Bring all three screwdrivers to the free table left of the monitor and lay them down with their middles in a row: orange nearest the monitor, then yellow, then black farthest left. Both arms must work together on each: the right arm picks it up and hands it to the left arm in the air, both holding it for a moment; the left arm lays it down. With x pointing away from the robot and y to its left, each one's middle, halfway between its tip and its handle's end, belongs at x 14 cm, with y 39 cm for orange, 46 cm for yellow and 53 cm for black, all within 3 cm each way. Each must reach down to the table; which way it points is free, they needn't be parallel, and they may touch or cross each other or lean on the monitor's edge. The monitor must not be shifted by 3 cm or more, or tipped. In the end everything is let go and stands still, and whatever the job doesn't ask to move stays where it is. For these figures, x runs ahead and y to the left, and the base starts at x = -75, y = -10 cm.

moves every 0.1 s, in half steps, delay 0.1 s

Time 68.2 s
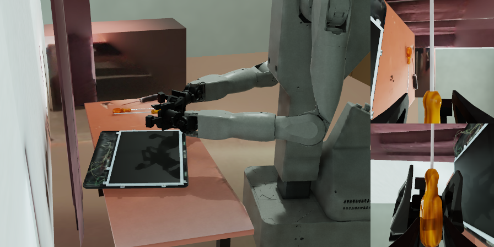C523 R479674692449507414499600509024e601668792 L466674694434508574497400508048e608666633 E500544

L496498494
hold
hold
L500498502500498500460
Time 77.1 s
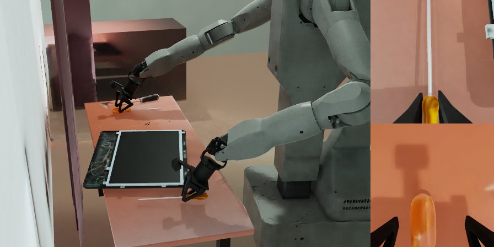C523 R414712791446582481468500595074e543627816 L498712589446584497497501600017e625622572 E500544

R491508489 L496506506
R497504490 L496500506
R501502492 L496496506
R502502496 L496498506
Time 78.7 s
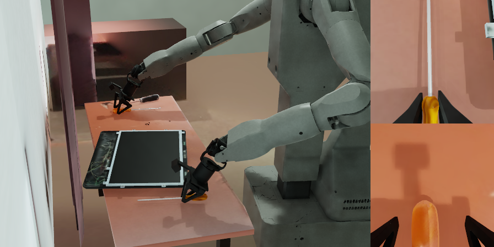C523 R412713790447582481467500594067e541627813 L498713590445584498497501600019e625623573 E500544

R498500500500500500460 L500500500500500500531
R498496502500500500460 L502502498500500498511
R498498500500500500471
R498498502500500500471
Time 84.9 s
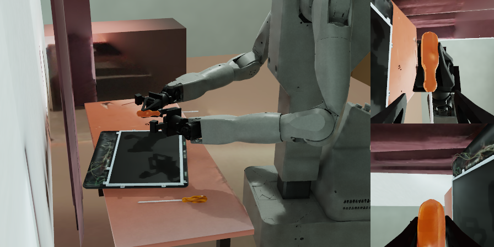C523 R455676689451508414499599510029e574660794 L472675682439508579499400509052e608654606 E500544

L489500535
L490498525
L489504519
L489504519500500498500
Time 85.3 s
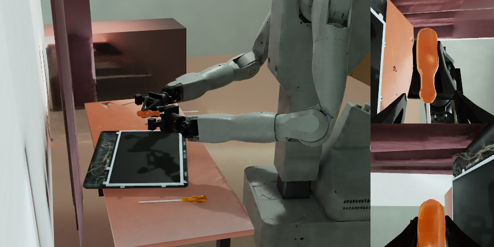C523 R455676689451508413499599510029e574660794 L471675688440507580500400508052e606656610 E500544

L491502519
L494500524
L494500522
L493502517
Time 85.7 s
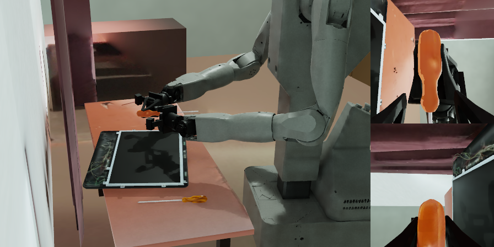C523 R455676689451508413499599510029e574660794 L469675691440507580499400508052e604657612 E500544

L493502515
L495502512
L500500506
L500502504
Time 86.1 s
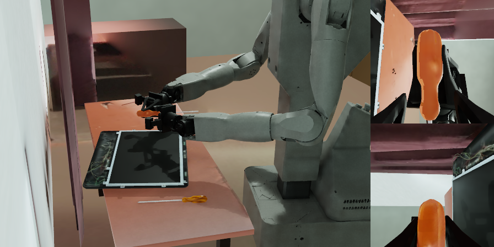C523 R455676689451508413499599510029e574660794 L468675692440507580499400508052e603657614 E500544

hold
hold
L500500502500498498460
L500500502500498498460
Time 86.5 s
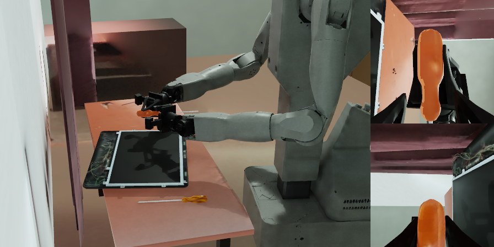C523 R455676689451508413499599510029e574660794 L468676692440507579499400508046e603657614 E500544

L502498502500500500461
L500498500500500500480
L502500500500500500480
L502500500500500500480
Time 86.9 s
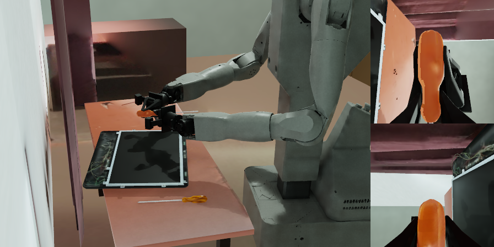C523 R455676689450508414499599510029e574660794 L468676693439508579498400509020e603657614 E500544

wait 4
R500500500500500500540
R500500500500500500540
R500502500500500500540
R500504502500500498521
R500502502500500498507
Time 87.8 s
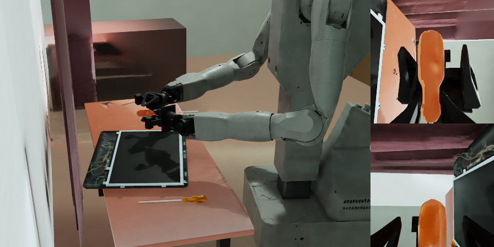C523 R455675689451508413499600510070e574660794 L468675693439508579498400509020e603657614 E500544

R500502502
hold
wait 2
R500504530508498503500 L502504476492500499490
R499510560518496505500 L504512452482500501490
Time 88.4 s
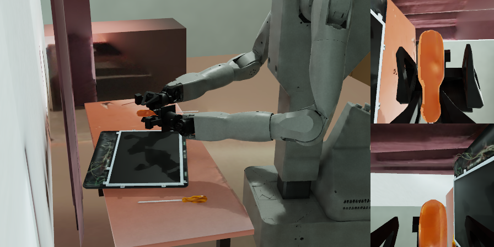C523 R456675689451508413499600509074e574659795 L468675693440508579498400509020e603657613 E500544

R498512582523494508500 L503512432478500500490
R493510570517498507500 L500512442482498501490
R493510564517498507500 L502510446484498501490
R499510566519494508500 L506510446482500501490
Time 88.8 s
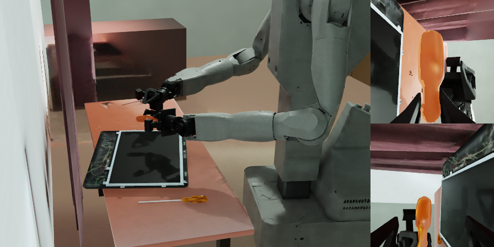C523 R455677702452516414495598521074e574657804 L468678682439518577498402522020e604653607 E500544

R502510572521492508500e504482548 L509514440478500498490
R497508562516496505500e505488535 L504510450482500499490
R493504562516498505500 L502508446482500501490
R499512566520494506500 L504510444482500501490
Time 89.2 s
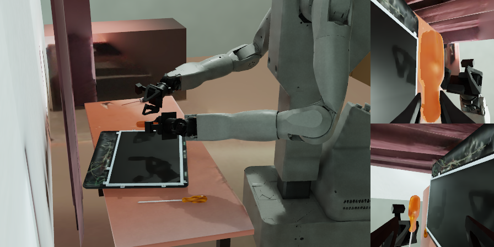C523 R455678714454523414490595531074e575654812 L469680673439528574498406533020e605650600 E500544

R502514574523492508500 L507514438478500500490
R497508562518496505500 L504508450484500501490
R493504564515498507500 L502508448484500501490
R495504568517496507500 L504510444480500498490
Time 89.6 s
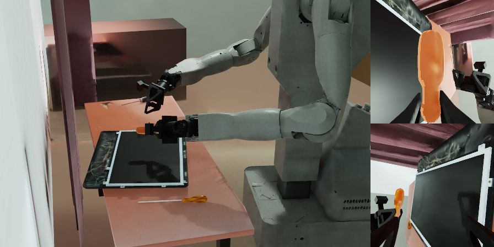C523 R456683727456534417486589543074e576649821 L470683662439537570498411545020e607645594 E500544

R496506576521494508500 L505512434476500498490
R495504562518496505500 L502508448484500501490
R495504564517496507500 L502508448484498501490
R497504568519494508500 L502510444480500500490
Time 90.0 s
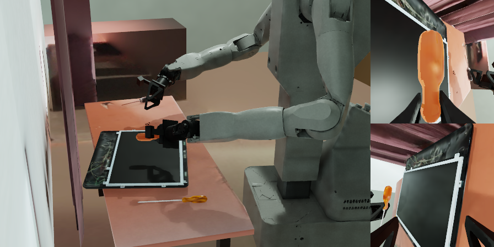C523 R455684740457541420481583553074e576644829 L471685652439546565498417556020e608641589 E500544

R498508576521492508500 L505510436478500500490
R495504562516496505500 L502506448484500501490
R493502564516498505500 L500504446484498501490
R497506568519496508500e497458542 L500508442480498500490
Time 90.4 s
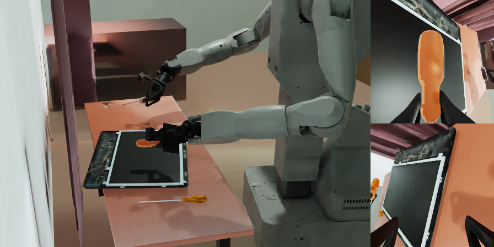C523 R456685751458548423475575561074e576639836 L472687642439553559498425566020e609637585 E500544

R496508578523494508500e496452546 L503512434476500500490
R493502568518496505500 L502506448484500501490
R487496569515498507500 L498504446484498501490
R493500572519496508500 L501508440480498500490
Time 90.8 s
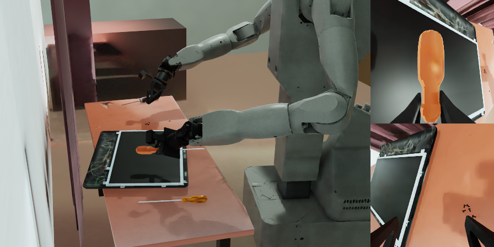C523 R456687761459555427471568568074e576633841 L473690634439559553498432574020e610633582 E500544

R496506580521494508500 L501510434478500500490
R497506560516496505500 L500504448484500501490
R493506568518498505500 L500504446482498501490
R495504570519496508500 L502506444480498500490
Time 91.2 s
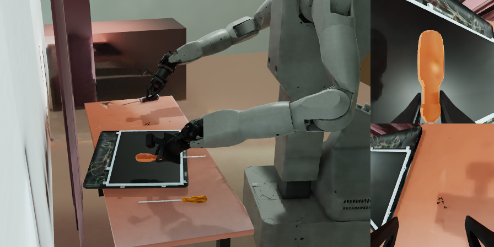C523 R456689775459562433465557575074e577627847 L474692623439566545498443582020e611630579 E500544

R496506578521494508500 L501508434478498500490
R495504564516496505500 L500504448484500501490
R491502567515498507500 L498504446484498501490
R493502570519496509500 L499506440480498500490
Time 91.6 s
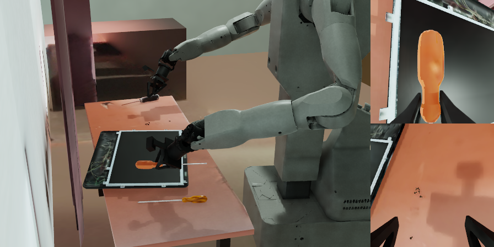C523 R456691786459568439461548579074e577623850 L475694614439570537498452588020e611627576 E500544

R498508580521494508500 L501508432476500500490
R497504564516498505500 L500504446482498501490
R491500567516498505500 L498500446484498503490
R495504570519496508500 L498504442482500503490
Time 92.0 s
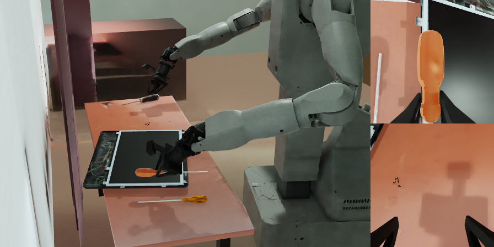C523 R456693798458573445457537582074e578619853 L475696604439575527498464593020e611624574 E500544

R494502578521494510500 L501508432478500500490
R497502562516496505500 L500504446484498501490
R495502566516498505500 L498500448484498501490
R493502570519496508500 L498504442480498502490
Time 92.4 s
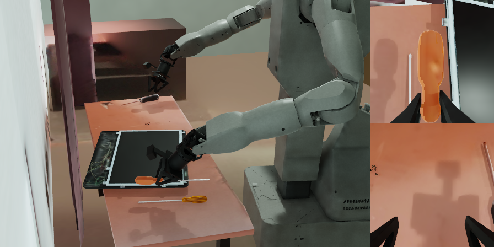C523 R455694811456577454452524585074e579615856 L476698593439577518498476597020e612621573 E500544

R496506576521494508500 L501506434478498502490
R497502564516496505500 L502504446484498501490
R496498556512498505500 L500502454486498501490e502500500
R495498546512498505500 L497500460486500501490e502504502
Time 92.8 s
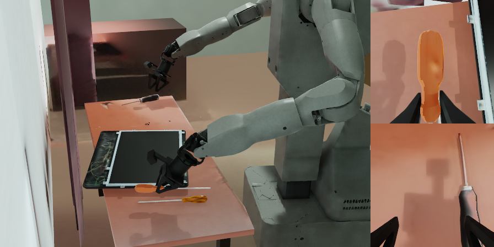C523 R455696822455580460449514585074e580613858 L477700584439579509498487599020e612620572 E500544

R497502540512498505500 L499502466488500501490
R497502536510498503500 L502506472492498499490
R498500530508498503500 L504508478494498500490
R496498526506498502500 L502504480494500500490
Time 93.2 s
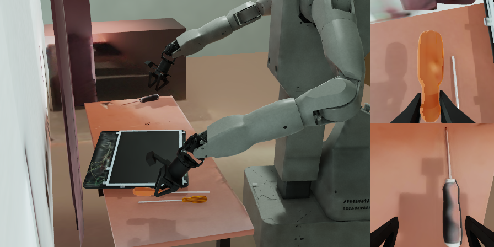C523 R455697829454582465447507585074e580612859 L476700577439579503498494600020e612620572 E500544

R496496522506498502500 L501502482494500500490
R496498522506498502500 L501502484494500500490
R496496522506498502500 L499500484494500502490
R498498522506500502500 L497500482
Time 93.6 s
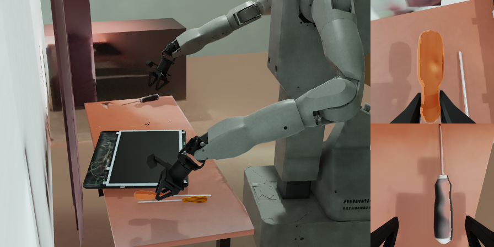C523 R455697831453582467446504584074e580611859 L477702575439579501498497600020e612620572 E500544

R499496518 L497498486496498502490
R499498510 L497496490
R498498506 L496494496
R498498506 L496496498
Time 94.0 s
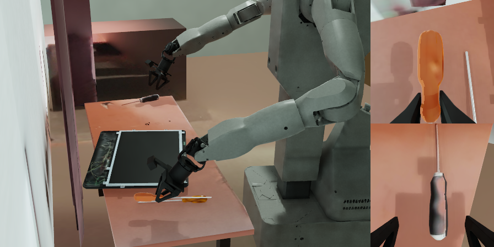C523 R455697833453582467446503584074e580610859 L477702574439579499497499600020e612620572 E500544

R498498506 L496496498
R500500504 L498496498
L498496498
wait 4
R496524504 L500518498
R494544506 L500532498
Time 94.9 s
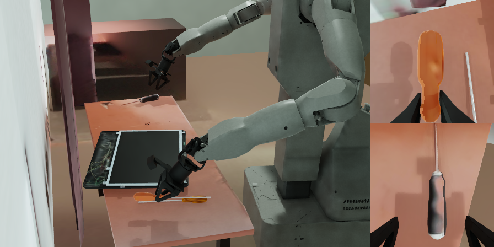C523 R455697834453582468446502584074e580611859 L477702573439579499497500600020e612620572 E500544

R496554506 L500540498
R499538488 L501530510
R497528486 L499524514
R496524494 L498520506
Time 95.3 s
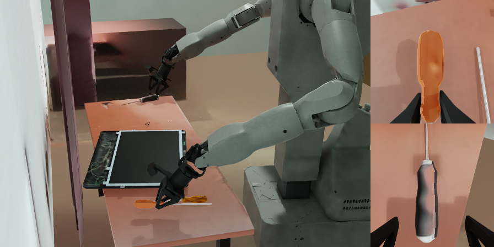C523 R454706836453583469446501584074e578615856 L477708572439579498497500600020e611622574 E500544

R496524500 L500520502
R496520496500500502500 L502520504
R498518494 L501518508
R501520492 L499516508
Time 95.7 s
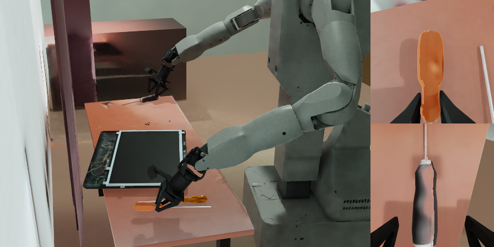C523 R453708837452582469447500585074e577616855 L477710571438579497497501600020e610624574 E500544

R500522496 L500516504
R500520496 L500516504
R500516494 L500512504
R501510492 L500508506
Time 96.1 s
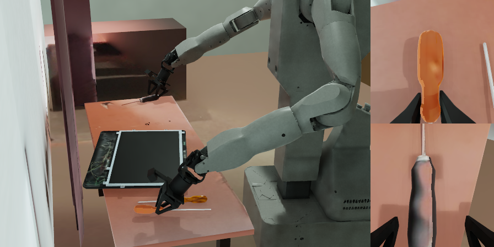C523 R453712837451582470447500585074e576618853 L477712571439579497497501600020e610625575 E500544

R501504492 L500504506
R500502494 L500504506
R500502494 L502504506
R500502494 L502504504
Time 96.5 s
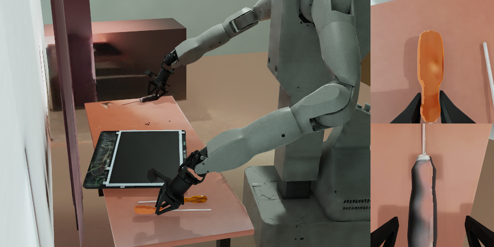C523 R453712837451582470447500585074e576618853 L477713571439579498497501600020e610625575 E500544

R500502496 L502502502
R500502496
hold
hold
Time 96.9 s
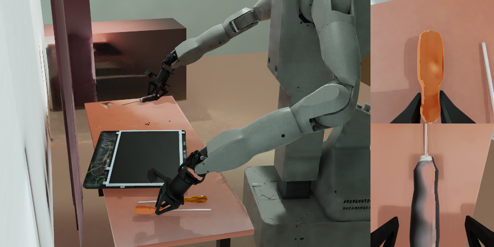C523 R453712837452582469447500585074e576619853 L477713572438579498497500600020e610625576 E500544

hold
R500500500500500500460 L500502502500500498539
R500500500500500500460 L500500500500500498539
R500500500500500500460 L500500500500500500533
R500500500502500500460 L500500500500500500512
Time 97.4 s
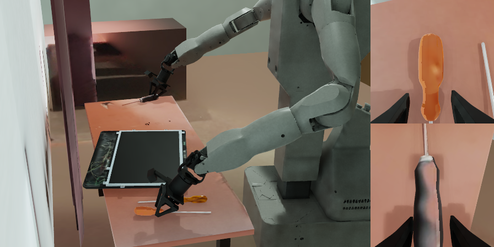C523 R453712836452582469446501584036e576619853 L477713572439579498497500600051e610625576 E500544

R500500502502500500469
R500500502500500500469
R500500502500502500469
R503454488498502498490 L500460504
R504410476494502498490 L499418508502500500500
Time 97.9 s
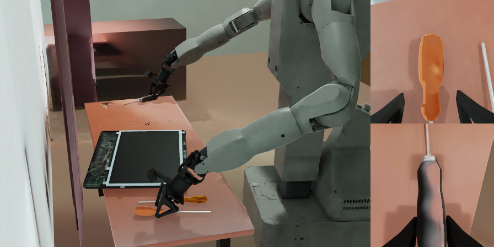C523 R453712836452582470447500585032e576618853 L477712573439579498497500600057e610624575 E500544

R508414452484502497490 L496414526510502503500
R504436452482506499490 L498436522512500501500
R515470439481506492490 L503462536516498499500
R522494448486502493490 L509486537512500497500
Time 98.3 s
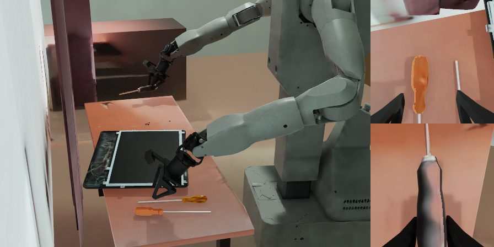C523 R452697829451580465450508586032e579613857 L475697577437578504497493600057e612619571 E500544

R521498439485500493490 L509496545514502499500
R517492433481504492490 L504494546518500499500
R514484423477506492490e511524491 L502492554522500500500
R511488439482502497490e509522491 L501494544516500499500e505516510
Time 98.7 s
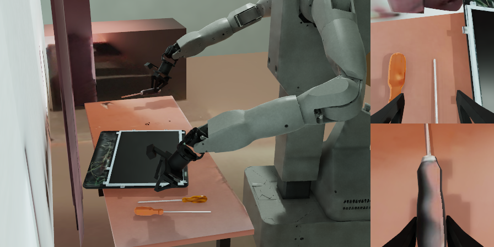C523 R456695815455578456454522586032e581615857 L476694587438577514497480598057e613620572 E500544

R513494437482502495490 L500496546514500499500e505520510
R523502430481504492490 L504498554518500499500
R522494421479506492490 L505496565522502500500
R513490435482502495490 L505498544516502499500
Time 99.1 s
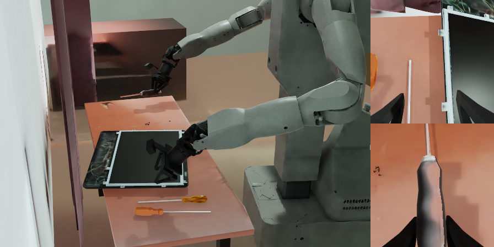C523 R458695805456575450457531585032e582618856 L475692595438575522497470595057e614622573 E500544

R513490439482502495490 L501494542516500499500
R511486433480504494490 L500490548518500499500
R512482423476506494490 L499490560522500500500
R515490437482502495490 L502498546516500499500
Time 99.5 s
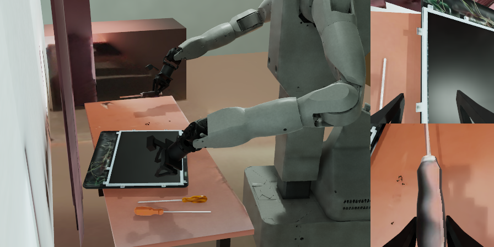C523 R460692793456570444461542582032e583621854 L475690604437572531497458591057e614624575 E500544

R519496435483502493490 L504498546516500499500
R517490431481504492490 L502494550518500499500
R514482421476504494490 L499488560522500502500
R513488437482502495490 L500494546516502501500
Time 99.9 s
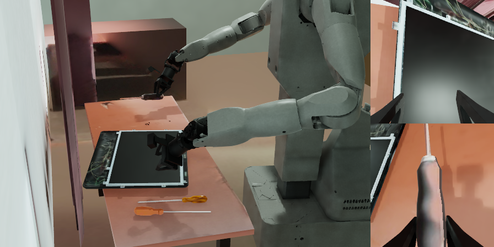C523 R463691779457564436466554577032e584626851 L475688615437566540497446584057e614628577 E500544

R513488437482502495490 L502496546516502499500
R513486433478504494490 L500492548518500499500
R514482421474506494490 L502490558522500500500
R513488437482504495490 L502496548516500499500
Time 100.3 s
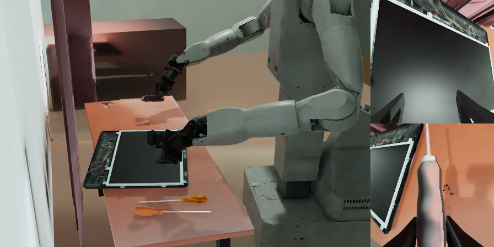C523 R465689767457558430471564571032e584630848 L474686624437561549498436577057e614631579 E500544

R517490435482502495490 L502496546516500499500
R513484433478504494490 L502492550520500500500
R512478423476506494490 L500488558522500502500
R511484441482504497490 L500494546516500501500
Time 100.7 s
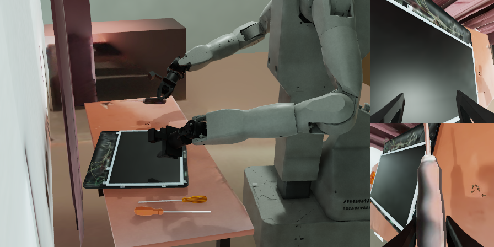C523 R467687756457552426476573564032e585635844 L474684633437554556498427568057e614635582 E500544

R515486435480502496490 L502496546516500499500
R513484433478504494490 L500490550520500500500
R512482423477506492490 L500486558522500502500
R511482437480504496490 L500492546516500501500
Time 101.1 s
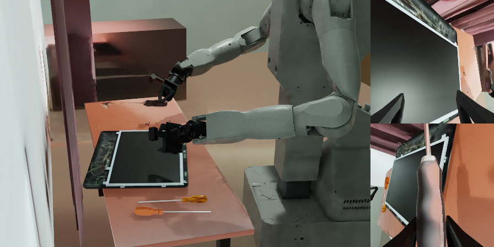C523 R469685743457544422481580556032e586641839 L474682642437547562498419559057e614638586 E500544

R513484435480504496490e513536463 L503494544516500499500
R513484433478504494490 L500492550520500500500e497516518
R514482425477506492490 L498488556522500502500
R515484437480504494490 L500494546516500501500
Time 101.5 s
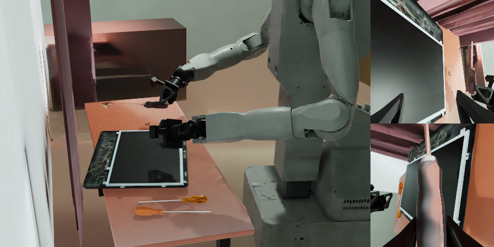C523 R471684733455538419485586548032e588646833 L475681650437540567498413550057e613642589 E500544

R515482437480504496490 L499492544516498499500
R515484433478504494490 L498486548520498500500
R514482425477506492490 L498484556522500502500
R511482439480504494490e514534451 L500492546516500501500
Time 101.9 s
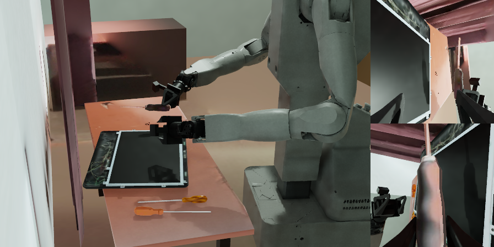C523 R473682721454530416489592538032e589652825 L474678659437531571498408539057e613646594 E500544

R513482439480504496490e516534447 L500496546516500499500
R513484435478504494490 L500492550520500500500
R516484425478504494490 L500488554522500500500
R511484441482504495490 L500492546516500499500
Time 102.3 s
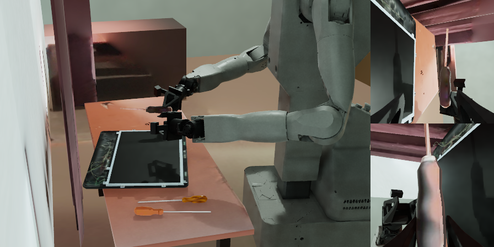C523 R476680709452521415494596527032e591658816 L474676668437522574499404527057e612650599 E500544

R510484453484504495490 L501496538512500499500
R507486458484504497490 L500496530512498501500
R507488462486504497490 L500496528512498501500
R504490468488502497490 L500498524510500499500
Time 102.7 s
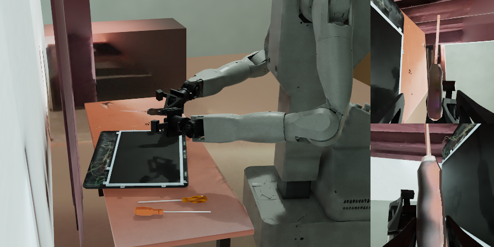C523 R478678699451515414497598519032e593661809 L474675676437515576499402518057e611653603 E500544

R504490474490502497490e512514469 L500498520508500499500
R502490480490502499490e512512473 L499498514506500500500
R505492482492502497490 L501498514506500500500
R505494484492502497490 L501500512
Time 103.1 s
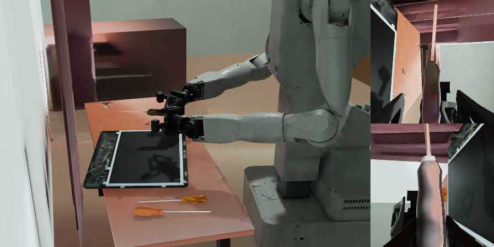C523 R478676694450511414499599514032e594664804 L474674679437511577499401513057e611655606 E500544

R503494484492502499490 L501498512506500498500
R501492484492502499490 L499498512506500498500e503510516
R501492490 L499500510
R500494496 L502502506
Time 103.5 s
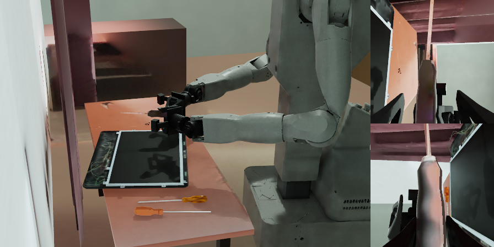C523 R479676692450509414500599511032e595665801 L473673681436508577499400510057e611656608 E500544

R500494500 L504504502
R500494500 L504504500
R500496500 L502504500
R500496498 L502504498
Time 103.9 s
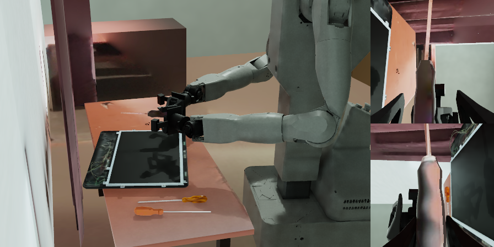C523 R479676691449509414500599510032e595665801 L473673682436508577499400509057e611656609 E500544

hold
hold
hold
hold
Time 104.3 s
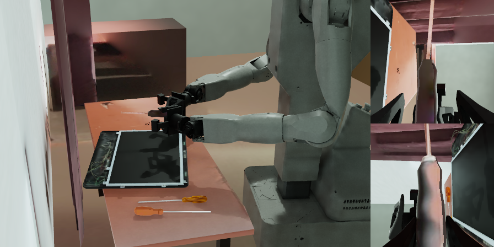C523 R479676691449508414500600510032e595665801 L473673682436508577499400509057e611657610 E500544

hold
L487504519500500502500
L475508534
L471508540502498502500
L478490526
L481490517
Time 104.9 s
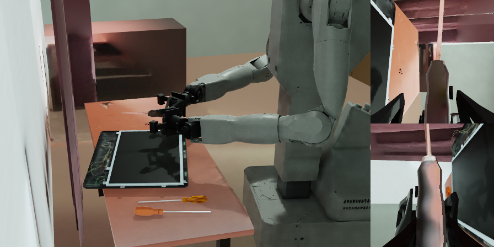C523 R479676691449508414500600510032e595665801 L471676688437507577499400509057e608658613 E500544

L481498517500500504500
L479500514
L483496515
L487496517
